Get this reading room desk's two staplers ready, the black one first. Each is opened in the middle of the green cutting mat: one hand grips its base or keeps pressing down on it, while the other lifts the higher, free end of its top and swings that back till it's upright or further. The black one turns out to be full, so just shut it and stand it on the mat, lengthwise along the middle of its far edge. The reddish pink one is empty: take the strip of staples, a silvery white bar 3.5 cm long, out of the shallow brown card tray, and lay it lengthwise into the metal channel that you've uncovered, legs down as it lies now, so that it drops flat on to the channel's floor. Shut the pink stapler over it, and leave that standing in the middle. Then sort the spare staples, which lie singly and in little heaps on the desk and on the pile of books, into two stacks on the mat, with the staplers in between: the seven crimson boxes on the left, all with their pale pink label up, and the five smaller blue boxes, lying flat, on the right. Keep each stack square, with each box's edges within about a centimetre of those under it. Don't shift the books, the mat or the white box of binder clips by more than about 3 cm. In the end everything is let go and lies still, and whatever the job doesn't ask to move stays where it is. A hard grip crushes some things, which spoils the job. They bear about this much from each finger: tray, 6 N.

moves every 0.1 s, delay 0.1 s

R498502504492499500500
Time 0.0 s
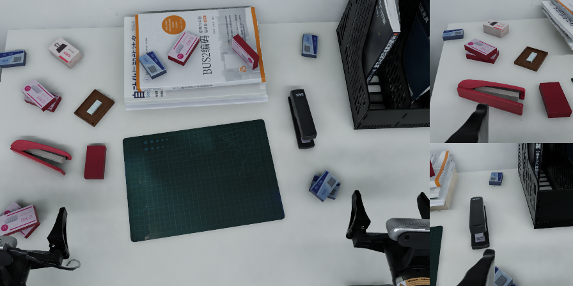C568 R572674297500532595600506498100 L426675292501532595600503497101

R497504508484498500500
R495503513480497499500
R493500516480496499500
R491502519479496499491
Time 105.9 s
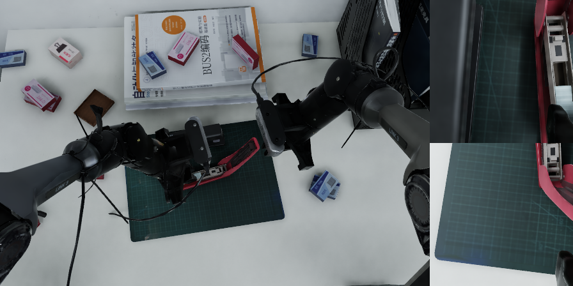C568 R525694324455588487473500596007 L489705316541591510526499403012

L500500500500500500512
L500500500500500500506
hold
hold
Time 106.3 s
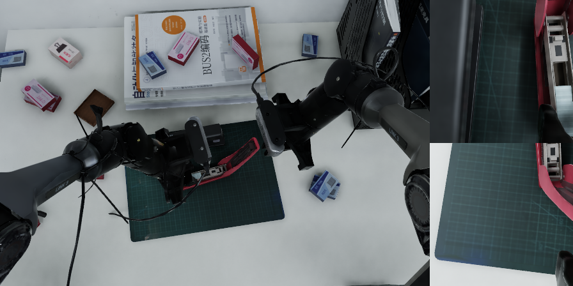C568 R525694324455588487473500596007 L489705316541591510526499403024

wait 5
L495491499503500501500
L490482498505500503500
L487479499513501505505
L486479501519502507505
L487484502523503506506
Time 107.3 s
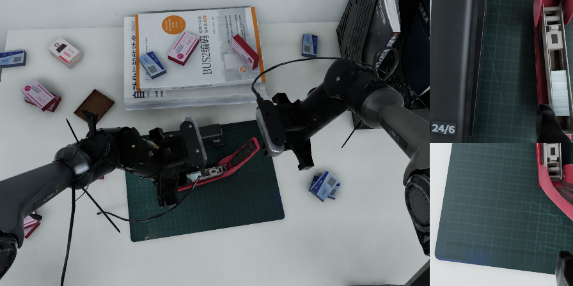C568 R525694324455588487473500596007 L485701315536591518525510404028

L488485504525503505500
L488485507526503501507
L489484508527504498506
L491485508524505494508
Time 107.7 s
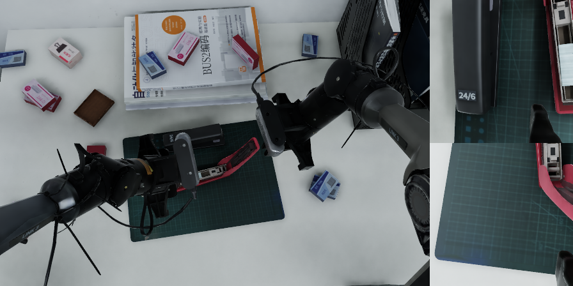C568 R525694324455588487473500596007 L481698315532587538520532408035

L493485506522506491506
L496488502516507487509
L498490499511507484506
L499495495503508480508
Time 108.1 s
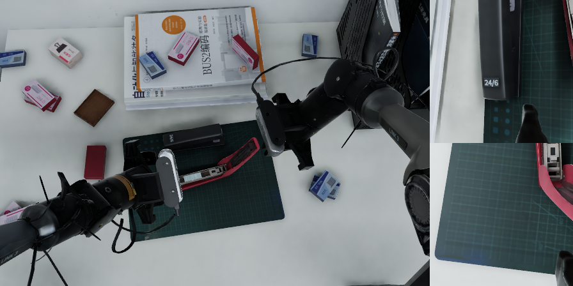C568 R525694324455588487473500596007 L476697316541574554518551416047

L499498492498508479506
L499501491492506479500
L498505490487505480500
L497507491484504481500
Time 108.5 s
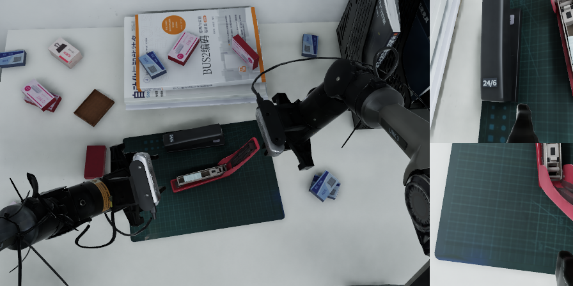C568 R525694324455588487473500596007 L474698314559565548525542413052

L498508491482504482500
L500505492487504488500
L501503495489504489500
L500501499490503490500
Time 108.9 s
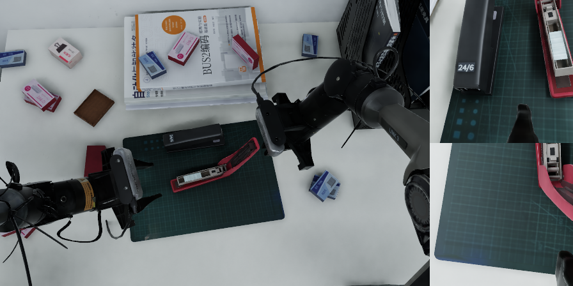C568 R525694324455588487473500596007 L473701311570562536528523407052

L500501499489503489500
L499502499489503490500
L499502498489503490500
L499503498489503491500
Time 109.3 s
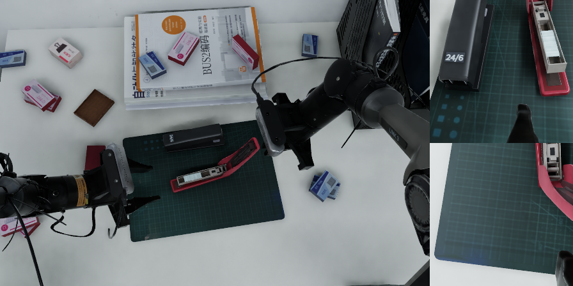C568 R525694324455588487473500596007 L472703311576558529529510405052

L500500499492503493500
L501498500496502496500
L502497500499502498500
L502497501
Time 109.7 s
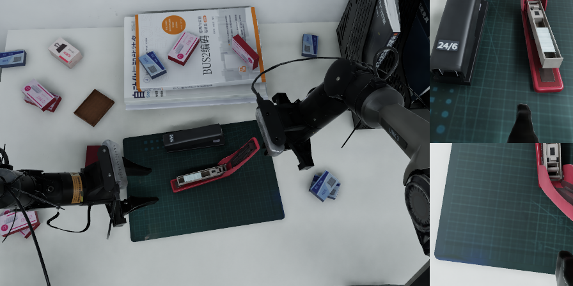C568 R525694324455588487473500596007 L471704310580556523528500404052

L502497501
L502497501
L501497500
L501498500
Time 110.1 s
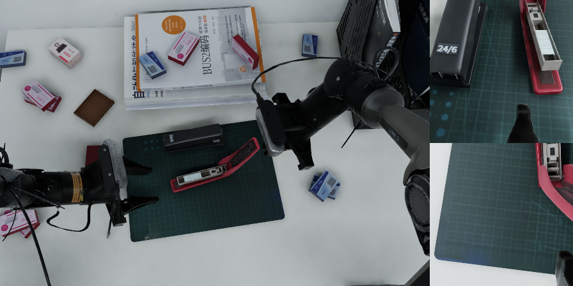C568 R525694324455588487473500596007 L471703310580555522527500404052

hold
hold
hold
L508504502500499500500
L516509504500498499500
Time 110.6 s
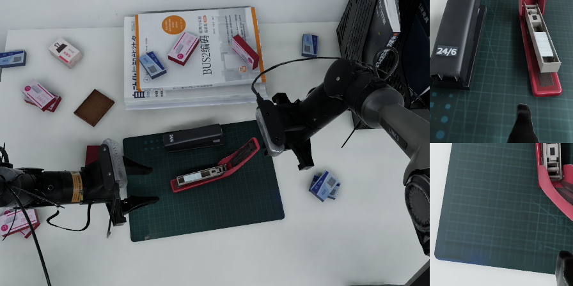C568 R525694324455588487473500596007 L472703310581555522527499404052

L521512506
L520513507501497500500
L517511506501497501500
L510508505
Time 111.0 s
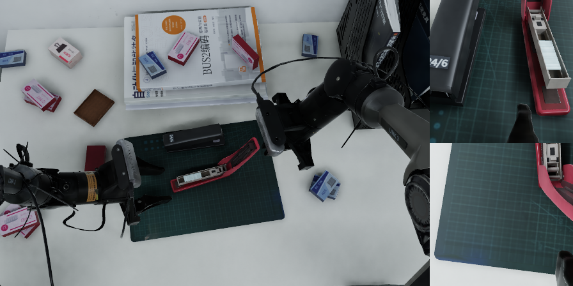C568 R525694324455588487473500596007 L478706311581554523528498404052

L508507504
L507508504
L507508504
L507508504
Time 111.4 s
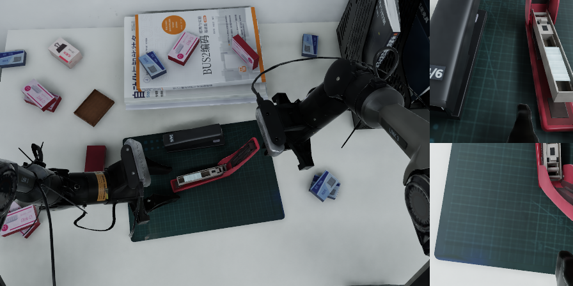C568 R525694324455588487473500596007 L481709313581554524530498404052

L505507503
L505507503
L506507503
L505506503
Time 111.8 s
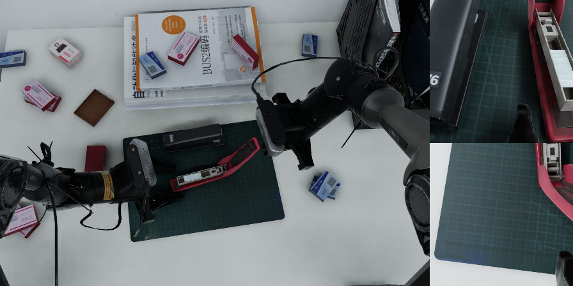C568 R525694324455588487473500596007 L483710313581554524530498405052

L502504502
L500503501
L499503501
L499503501
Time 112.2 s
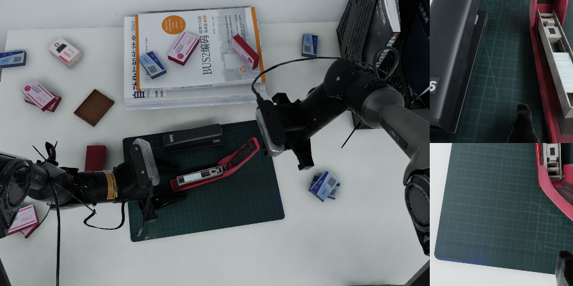C568 R525694324455588487473500596007 L484710314581554524530498405052

L499503501501500501491
L500502501501500501491
L500501500501500501482
L500501500500500500482
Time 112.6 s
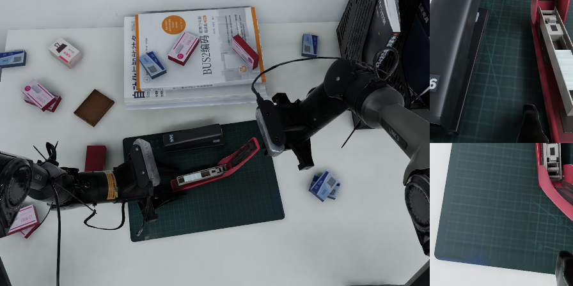C568 R525694324455588487473500596007 L484711314580555524530499405041

L500500500500500500482
L500500500500500500482
L500500500500500500483
L500500500500500500491
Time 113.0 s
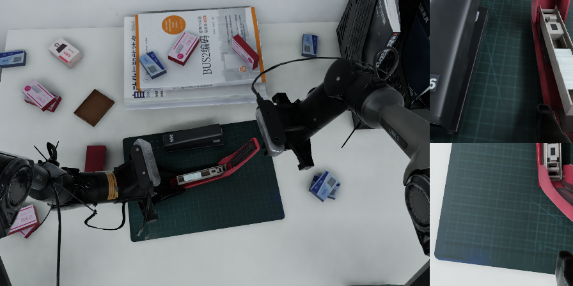C568 R525694324455588487473500596007 L484711314580555524530499405027

L500500500500500500491
L500500500500500500491
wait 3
R492493498
R484486496
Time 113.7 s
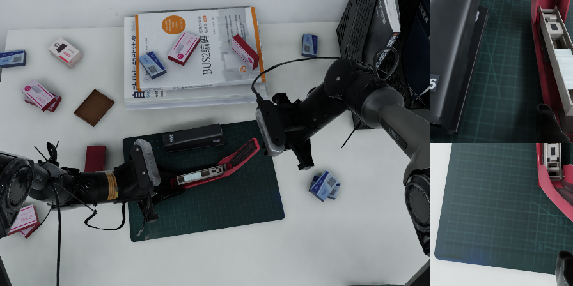C568 R525694324455588487473500596007 L484711314580555524530499405027

R475482494500499501500
R470481492
R467486492
R465489491499499501500
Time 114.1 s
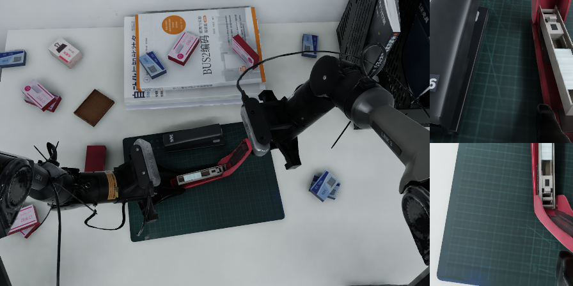C568 R517689322454588487472499596007 L484711314580555524530499405027

R464495491
R463500491
R463508492499501501500
R464514493
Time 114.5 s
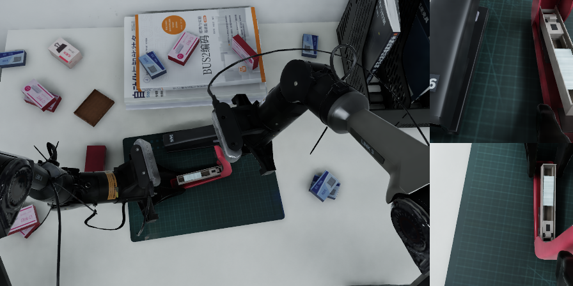C568 R504686318455588485469500595007 L484711314580555524530499405027

R465520495499502502500
R467523496499502502500
R477518499
R482519500
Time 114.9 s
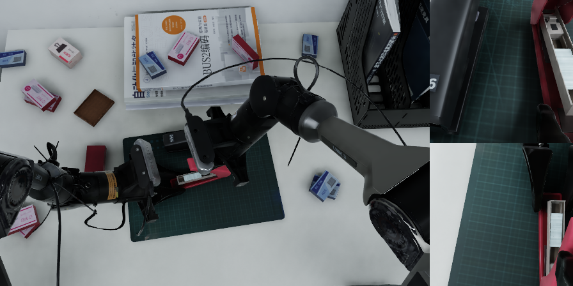C568 R495692315454587484468500595007 L484711314580555524530499405027

R484520500
R484521500
R488517500
R492516500
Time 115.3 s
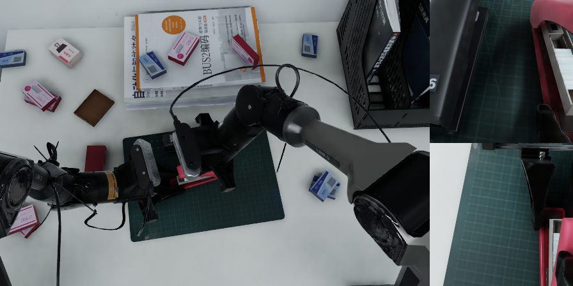C568 R490696314453587485469500595007 L484711314580555524530499405027

R495516500
R496517500
R497517499499501501500
R498517499
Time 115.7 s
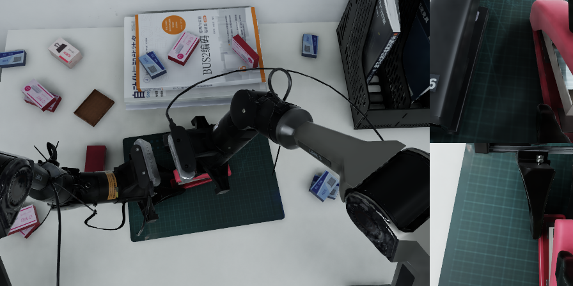C568 R489698314452587485470499595007 L484711314580555524530499405027

R499517499
R500517499
R501514499
R501511499
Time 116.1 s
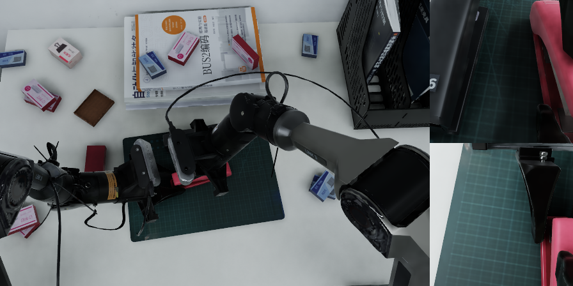C568 R488701314451586485470499595007 L484711314580555524530499405027

R501509499
R501509499
R501509499
R502509499
